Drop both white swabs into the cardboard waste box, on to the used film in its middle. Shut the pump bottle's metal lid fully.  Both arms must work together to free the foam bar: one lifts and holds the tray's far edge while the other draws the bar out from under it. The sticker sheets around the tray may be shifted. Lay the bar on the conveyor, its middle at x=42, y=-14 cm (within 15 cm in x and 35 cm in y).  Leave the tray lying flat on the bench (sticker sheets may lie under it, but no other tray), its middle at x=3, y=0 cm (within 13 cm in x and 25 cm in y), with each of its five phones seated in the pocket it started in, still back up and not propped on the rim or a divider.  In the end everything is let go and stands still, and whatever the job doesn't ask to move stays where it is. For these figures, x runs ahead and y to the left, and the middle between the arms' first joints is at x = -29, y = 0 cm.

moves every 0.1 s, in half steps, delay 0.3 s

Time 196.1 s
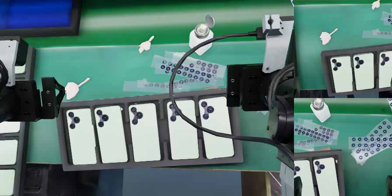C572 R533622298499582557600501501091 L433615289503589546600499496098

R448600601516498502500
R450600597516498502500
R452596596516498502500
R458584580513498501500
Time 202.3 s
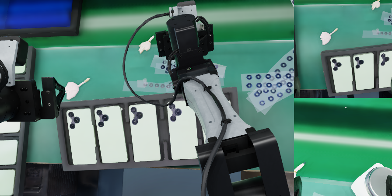C572 R502665344494561579600499508091 L433615289503589546600499496098

R482432512501510502464
R468422517504518502464
R443428522501534502484
R430428533503550501500
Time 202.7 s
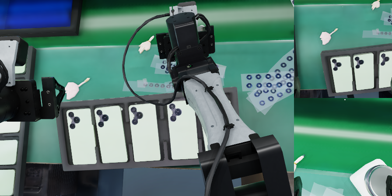C572 R502665341495568573600499508071 L433615289503589546600499496098

R423454540501566504500
R423476540499576506500
R427494545501582512500
R424502549507582517500
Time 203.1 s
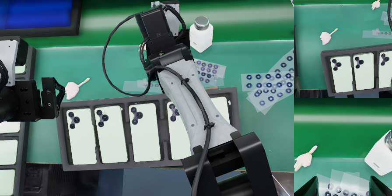C572 R489664337507579560600497492055 L433615289503589546600499496098

R433500551515574521500
R437500550517566522500
R450490544521550520500
R459484543523536516500
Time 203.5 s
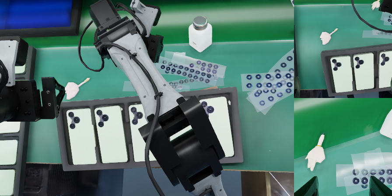C572 R478672338527588540590492457055 L433615289503589546600499496098

R472474534522522511500
R479468533520512508500
R488468528518504505500
R488470528517500503500
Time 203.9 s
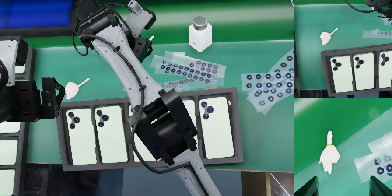C572 R472676340530589534578498438055 L433615289503589546600499496098

R490474524516498502500
R490474524516498502500
R492476520514498500500
R495476513511498498500
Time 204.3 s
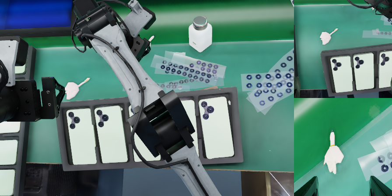C572 R472675341530589534576499435055 L433615289503589546600499496098

R498480511507498500500
R500484507
R503498501
hold
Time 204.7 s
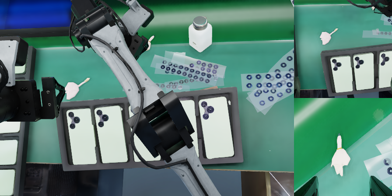C572 R470672343529587540576504436055 L433615289503589546600499496098

hold
hold
hold
R503498498
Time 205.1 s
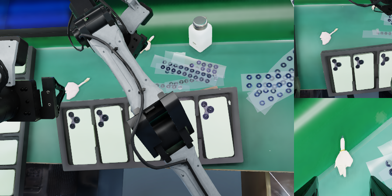C572 R470672344529587540576504436055 L433615289503589546600499496098

R502494499
R503490501
R501488502
R501488502
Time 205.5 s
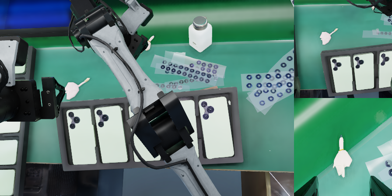C572 R470674343530587539577503436055 L433615289503589546600499496098

R500490500
R500492500
hold
hold
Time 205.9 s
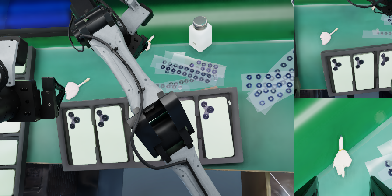C572 R470672343529587540577503436055 L433615289503589546600499496098

hold
R498504501
R503532505
R505558511
R512578507
R516580506495500496500
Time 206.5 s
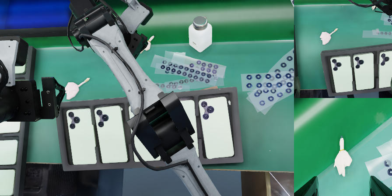C572 R470672344528586542577506436055 L433615289503589546600499496098

R518564505
R515552504
R514548500
R513546501
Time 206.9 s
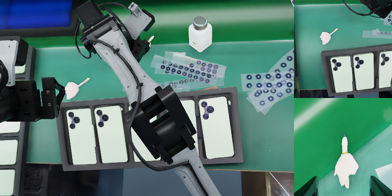C572 R471684346528586542577505436055 L433615289503589546600499496098

R512536499
R509524499
R508522497
R507522495
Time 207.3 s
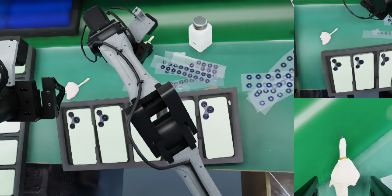C572 R472689346529586542577505437055 L433615289503589546600499496098

R508522497
R506518498
R504516499
R503516498
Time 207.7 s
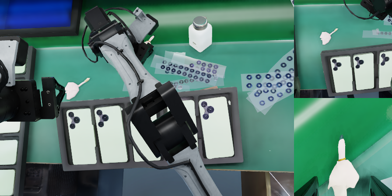C572 R472689346529586541577505437055 L433615289503589546600499496098

R501516497
R501516497
R501514497
R501514497
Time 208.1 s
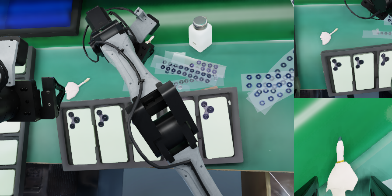C572 R472689346529586542577505436055 L433615289503589546600499496098

R501514497
R501512497
R501510497
R501510497
R501510497497500499460
R501510497497500499460
R499510498498500501467
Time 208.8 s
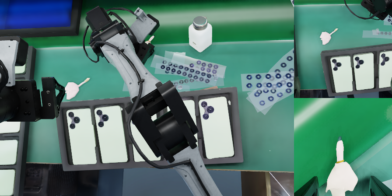C572 R472690346529586541577505437055 L433615289503589546600499496098

R499508498498500501475
R498508497498500501475
R498508497498500501475
R492480496
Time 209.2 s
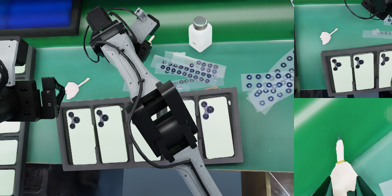C572 R473690346530586541577504436026 L433615289503589546600499496098

R487454495
R486418490499502503490
R487384492506506505490
R516376477513520508490
R541386457514530510490
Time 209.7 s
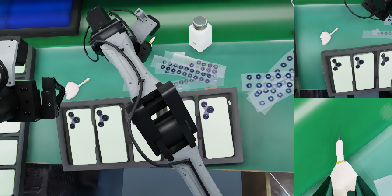C572 R474688344532588536577498437026 L433615289503589546600499496098

R579386427512542511490
R597370415516550513490
R615372412519558514490
R621386411520562515490
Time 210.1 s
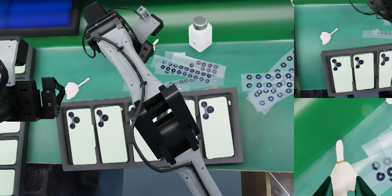C572 R480680335536589528571494430026 L433615289503589546600499496098

R621414403517562515490
R620430399515562514490
R619444395515560514490
R619452395516560516490
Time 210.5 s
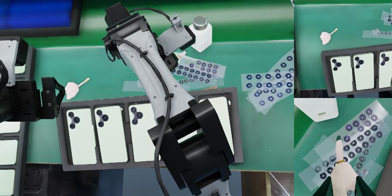C572 R500667319540590520547499412026 L433615289503589546600499496098

R619464395516558516490
R617472398518558516490
R614484398517556515490
R614494398517554515490
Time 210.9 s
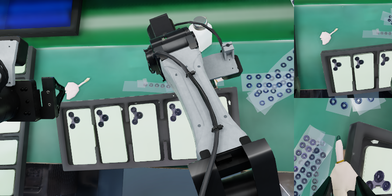C572 R522664300540592507517500402026 L433615289503589546600499496098

R613504399517552515490
R612510397516550513490
R608516400516546513490
R608522402515542511490
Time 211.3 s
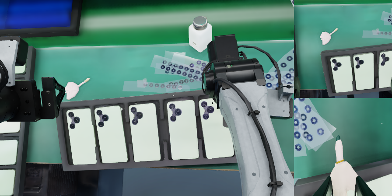C572 R543666282534594500483505402026 L433615289503589546600499496098

R606528404517538510490
R604532405517534510490
R600536405516532509490
R599538408516530509490
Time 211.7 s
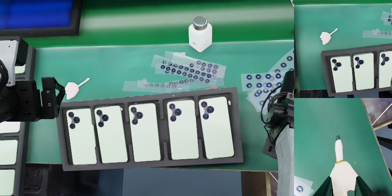C572 R564673264526596496451510413026 L433615289503589546600499496098

R597544412516528509490
R595550416516526509490
R580542429514522507490
R570532443513518505490
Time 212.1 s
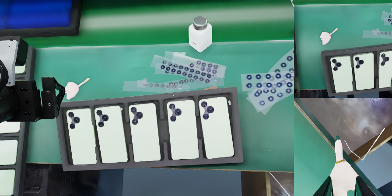C572 R584681247520598498429513431026 L433615289503589546600499496098

R560512467513512498490
R559494484512506492490
R546480500509502489490
R536474507507498488490
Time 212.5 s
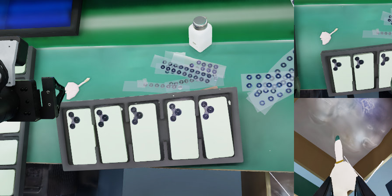C572 R593692234512599500417509445026 L433615289503589546600499496098

R528472510507498488490
R528470510504498488490
R530470509504498488490
R530470509504498488490
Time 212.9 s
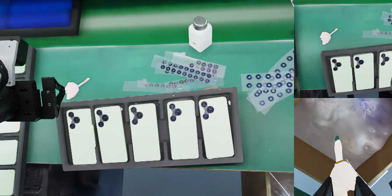C572 R595694232511599502416510446025 L433615289503589546600499496098

R524474508503498491490
R515482504502500492490
R508486502
R504490499
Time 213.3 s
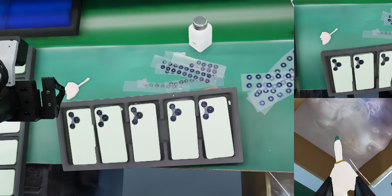C572 R598692233514599503417513446025 L433615289503589546600499496098

R503494501
hold
hold
hold
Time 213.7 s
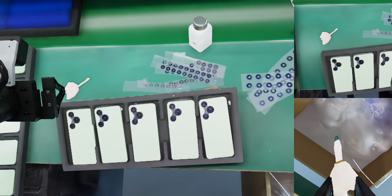C572 R599690234516599504417516446025 L433615289503589546600499496098

R500500500500500500530
R498500501500500500530
R498500501500500500523
hold
hold
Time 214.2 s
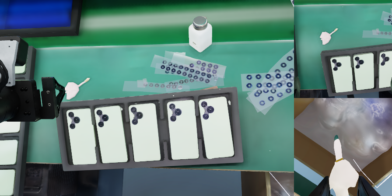C572 R599690234516599504417516446053 L433615289503589546600499496098

hold
R490494517497486499536
R479486533494474499536
R461474560489450495516
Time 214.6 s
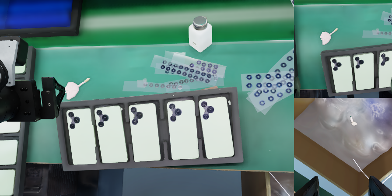C572 R599690234517599504417516446054 L433615289503589546600499496098

R445470576483434492500
R437468582480424489500
R431474576478422489500
R429480570475420488500
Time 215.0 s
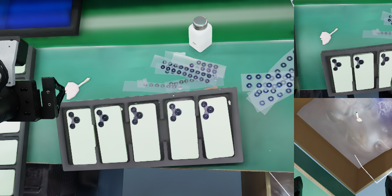C572 R596685244520598507432519430090 L433615289503589546600499496098

R429484570474420486500
R434486569476420482500
R437484572479420480500
R441480574483418478500
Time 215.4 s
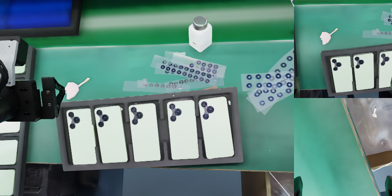C572 R586678261525596512470519407090 L433615289503589546600499496098

R445476576486418476500
R450472583492418474500
R454466589497418471500
R452468589500416471500
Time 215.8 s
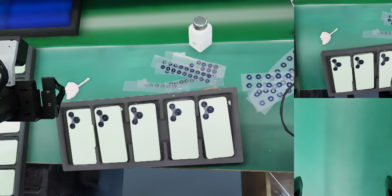C572 R574675275527595518515514402090 L433615289503589546600499496098

R449470588501416473500
R446472588502416474500
R440474589503414476500
R435482590504412481500
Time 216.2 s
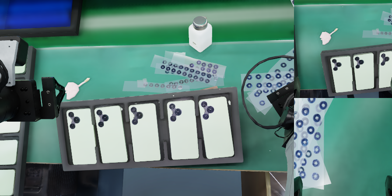C572 R565670290528590533556513418090 L433615289503589546600499496098

R430490589503410483500
R426492587504408485500
R420490586508406487500
R419490584509406489500
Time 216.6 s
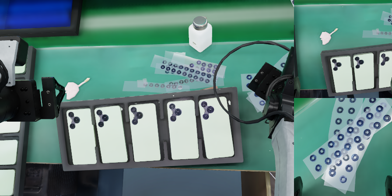C572 R557664305521584549586508450090 L433615289503589546600499496098

R417490583512404492500
R413490581513404494500
R409490579515402497500
R407488573516402499500
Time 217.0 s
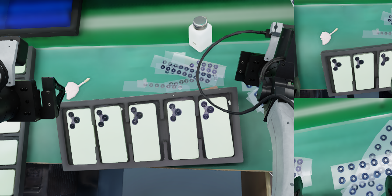C572 R547661319501580560600504492090 L433615289503589546600499496098

R404492565514400503500
R404492561515402504500
R404490561517402508500
R411492551517412510500
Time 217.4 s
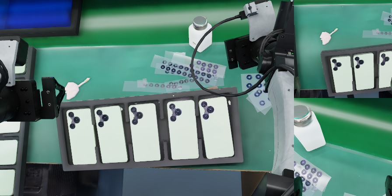C572 R536657332475576560593502537090 L433615289503589546600499496098

R421492544517422510500
R437498528514440510500
R450502522511454509500
R463508510507470507500
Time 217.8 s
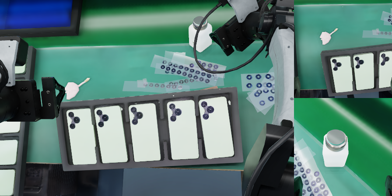C572 R525654341449572547570502572090 L433615289503589546600499496098

R473514504502480506500
R480518499499486506500
R483520500496490505500
R482522498495492506500
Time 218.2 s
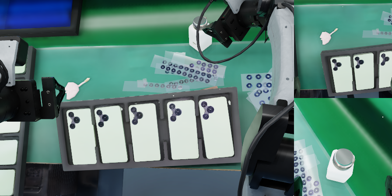C572 R521652344441568543557498582090 L433615289503589546600499496098

R483524497495494506500
R486522497495494506500
R491512497495496503500
R496506498
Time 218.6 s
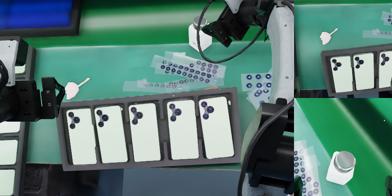C572 R520653345439568541555498584090 L433615289503589546600499496098

hold
R499494503
hold
hold
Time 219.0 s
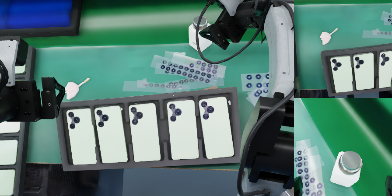C572 R519654344437568539553501585090 L433615289503589546600499496098

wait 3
R487520509
R474538518
R464558525
R460578520491504501500
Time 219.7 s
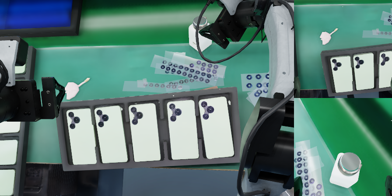C572 R518654345437567539553500585090 L433615289503589546600499496098

R471586507487506502500
R484584498486508500500
R497574492487508499500
R505568489489508498500
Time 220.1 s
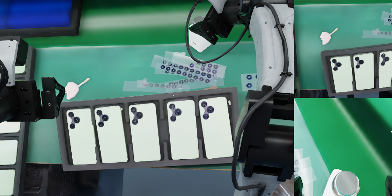C572 R511660350435565540550496586090 L433615289503589546600499496098

R507554488489508498500
R507544488489508498500
R504532485491506497500
R504528481491506497500
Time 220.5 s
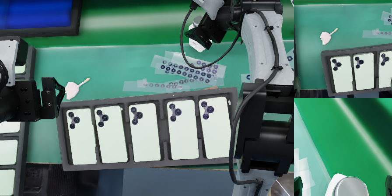C572 R509667350435565540551498586090 L433615289503589546600499496098

R502524474492506498500
R502516474493506497500
R502504474496506498500
R501490477501506497500
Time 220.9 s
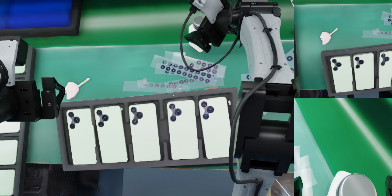C572 R509670349435566539551500586090 L433615289503589546600499496098

R502482474502506496500
R501484473499506496500
R501486480499506496500
R503490486499506496500
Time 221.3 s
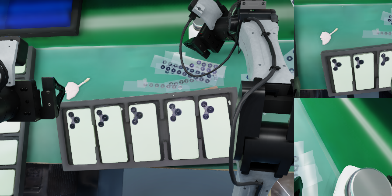C572 R509672346435566538552501586090 L433615289503589546600499496098

R505490489501506497500
R505490489
R505490489
R505490489
